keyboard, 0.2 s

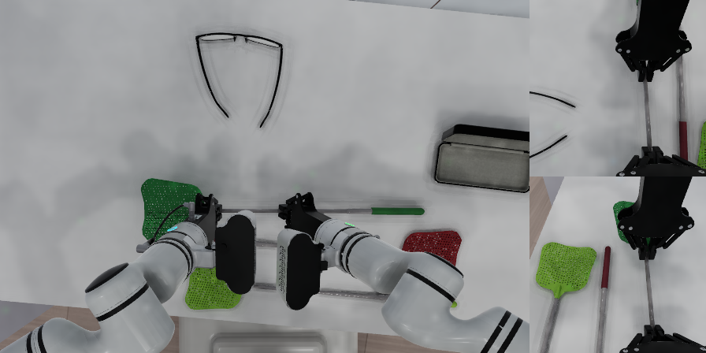R 15 808 -100, -45 88 15, 4 -15 99, 6. L -99 785 -99, 15 98 15, -3 16 -99, 8. Camera 860, -2 100 -5, 100 2 0

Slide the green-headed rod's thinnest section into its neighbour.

R> x4 L> x8
